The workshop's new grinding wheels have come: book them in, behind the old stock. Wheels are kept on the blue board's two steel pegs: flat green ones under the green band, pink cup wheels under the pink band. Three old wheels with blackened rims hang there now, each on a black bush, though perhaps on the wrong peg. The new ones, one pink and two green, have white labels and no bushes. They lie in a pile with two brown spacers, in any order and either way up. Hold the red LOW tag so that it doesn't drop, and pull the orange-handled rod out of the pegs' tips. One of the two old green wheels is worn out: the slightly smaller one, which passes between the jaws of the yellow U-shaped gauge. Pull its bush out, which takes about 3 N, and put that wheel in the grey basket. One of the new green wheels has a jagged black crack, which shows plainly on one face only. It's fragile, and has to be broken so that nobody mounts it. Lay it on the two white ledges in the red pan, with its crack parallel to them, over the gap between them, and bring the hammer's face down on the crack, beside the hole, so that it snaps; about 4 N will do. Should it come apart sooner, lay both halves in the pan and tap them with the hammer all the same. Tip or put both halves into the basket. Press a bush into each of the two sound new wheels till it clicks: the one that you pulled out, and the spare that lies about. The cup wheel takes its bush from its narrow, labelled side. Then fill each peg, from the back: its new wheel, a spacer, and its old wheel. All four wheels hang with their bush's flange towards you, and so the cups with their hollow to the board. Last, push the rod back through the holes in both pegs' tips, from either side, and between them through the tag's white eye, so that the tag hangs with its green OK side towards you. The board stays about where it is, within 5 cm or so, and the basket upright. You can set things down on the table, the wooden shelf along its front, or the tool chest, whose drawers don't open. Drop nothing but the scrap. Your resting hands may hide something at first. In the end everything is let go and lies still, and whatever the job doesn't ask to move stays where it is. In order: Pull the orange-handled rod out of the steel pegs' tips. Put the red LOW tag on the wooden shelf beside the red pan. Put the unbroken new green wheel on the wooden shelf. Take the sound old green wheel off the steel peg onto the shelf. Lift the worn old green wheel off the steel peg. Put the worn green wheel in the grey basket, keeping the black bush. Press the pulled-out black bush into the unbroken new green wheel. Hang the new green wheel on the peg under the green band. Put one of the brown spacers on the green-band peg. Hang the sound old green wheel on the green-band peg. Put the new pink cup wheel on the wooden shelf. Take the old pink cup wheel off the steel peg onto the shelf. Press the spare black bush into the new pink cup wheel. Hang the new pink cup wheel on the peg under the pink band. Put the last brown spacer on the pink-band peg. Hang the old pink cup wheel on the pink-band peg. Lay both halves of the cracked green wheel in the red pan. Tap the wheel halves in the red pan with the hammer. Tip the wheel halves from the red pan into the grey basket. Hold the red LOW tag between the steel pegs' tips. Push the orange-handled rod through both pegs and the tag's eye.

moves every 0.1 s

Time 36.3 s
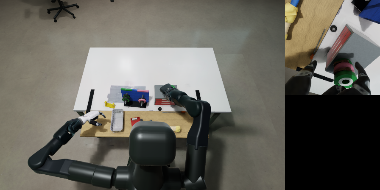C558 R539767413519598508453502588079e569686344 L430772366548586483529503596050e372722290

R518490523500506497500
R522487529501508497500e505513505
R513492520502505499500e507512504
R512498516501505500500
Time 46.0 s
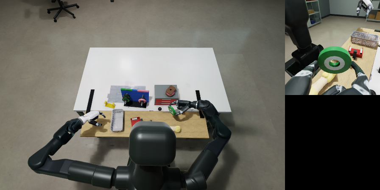C558 R552766383423533445444507583068e614738330 L430772366548586483529503596050e372722290

R497504494505498497500
R494506488509497495500
R493508484512495493500
R493510483513493492500e509506490
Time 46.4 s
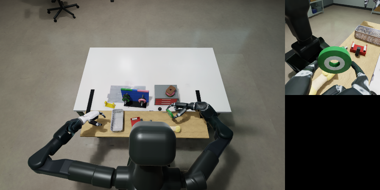C558 R548770378431547445439503579068e615738328 L430772366548586483529503596050e372722290

R492511485514493491500e507510491
R487512492514494493500
R485517496513493492500
R482516503514493492500
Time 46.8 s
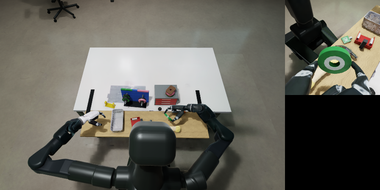C558 R545778375444566451433498574068e616740327 L430772366548586483529503596050e372722290

R480516506515492492500e484512510
R477514507515491493500e482514510
R475514507514492494500
R476517506514492492500
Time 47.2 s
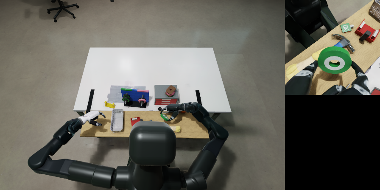C558 R539786379460583461425494566068e610743331 L430772366548586483529503596050e372722290

R477516506514491492500
R477514506514491493500
R476514507515491493500e481508509
R477515506515491492500e481508509
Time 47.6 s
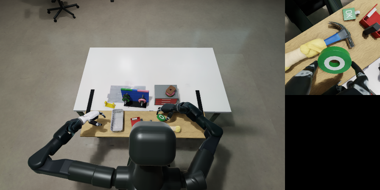C558 R533794382477594475417494555068e604745335 L430772366548586483529503596050e372722290

R475515505514492493500
R476516505514491492500
R477515507514491492500
R478512511514491492500
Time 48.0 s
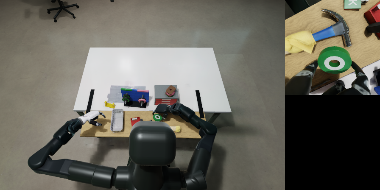C558 R527802385492599493410496544068e598747338 L430772366548586483529503596050e372722290

R479510514514492492500
R482507517514492493500
R485504517512493494500e480488512
R489502514509495495500e484486511
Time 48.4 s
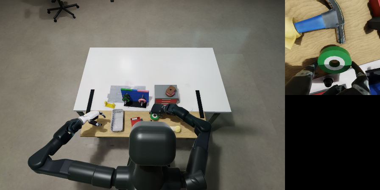C558 R523807391503600508406500535068e591746342 L430772366548586483529503596051e372722290

R492499513509495495500
R492498513508496496500
R493499511506497497500
R493500508505497498500
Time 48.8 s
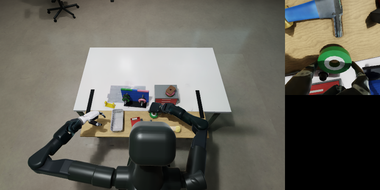C558 R522808396509598518405503531068e587744344 L430772366548586483529503596051e372722290

R494500507505497498500e491488506
R495500507504497498500e491486507
R496498508505497497500
R495496508504498499500
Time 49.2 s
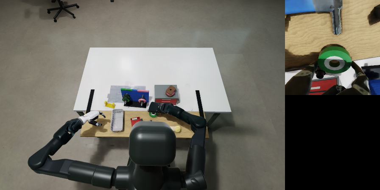C558 R521809398512597523404505529068e584741346 L430772366548586483529503596051e372722290

R495497504
R497498501
R498498501
R499498501
R499498501
R499498501
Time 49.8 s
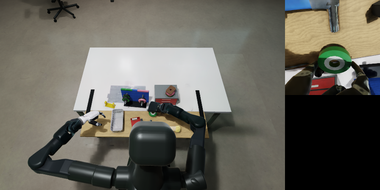C558 R520809399512596524404505529068e583741346 L430772366548586483529503596051e372722290

hold
hold
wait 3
R500504500
R499507500
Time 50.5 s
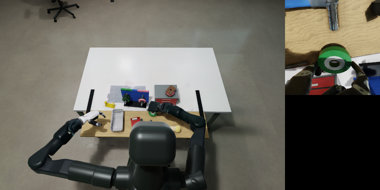C558 R520808400512596525404504528068e583741346 L430772366548586483529503596051e372722290

R499509499
R498510498
R499511497e495498502
R499509497e495495502
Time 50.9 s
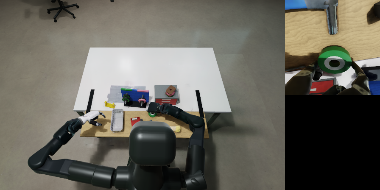C558 R520812399511596524404504527068e582742346 L430772366548586483529503596051e372722290

R500506500
R498504502
R498504500
R498503498499500500522
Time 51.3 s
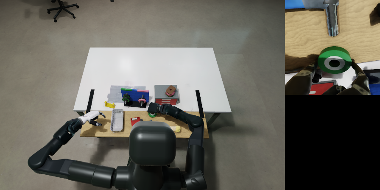C558 R520813400512596525404504528069e580741347 L430772366548586483529503596051e372722290

R499502499499500500522
R500502499500501500511
R500502499
R500502498e499497501
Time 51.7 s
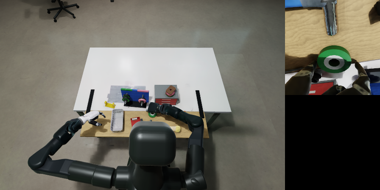C558 R519813400512596525404504528078e580741347 L430772366548586483529503596051e372722290

Re498496501
hold
hold
hold
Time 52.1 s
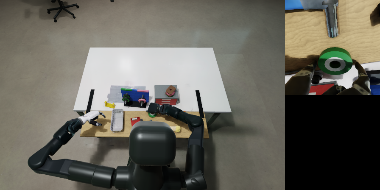C558 R520814400512596525404505529078e580741347 L430772366548586483529503596051e372722290

hold
R500495500 L502500503503501501500
R500491500 L504502506506503503500
R503481500499501501500 L509503510511506506500
